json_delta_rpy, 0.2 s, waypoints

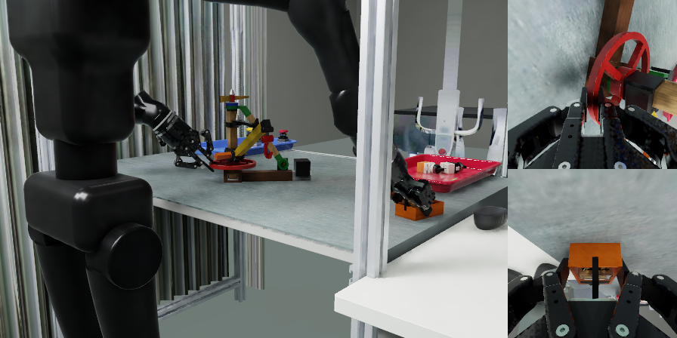R 428 -514 19, 68 -16 -72, 23 97 0, 60. L 369 45 46, 63 -33 -70, 62 -34 71, 14. Camera -503 -952 289, 71 68 -19, 69 -72 -1

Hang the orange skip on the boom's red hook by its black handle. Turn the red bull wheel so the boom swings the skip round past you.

{"right": {"position": {"x": 0.7, "y": 1.8, "z": 0.0}, "rotation": {"roll": 0.4, "pitch": 0.3, "yaw": 0.0}, "grip": 0.49}, "left": {"position": {"x": 0.0, "y": 0.1, "z": -0.1}, "grip": 0.00}}
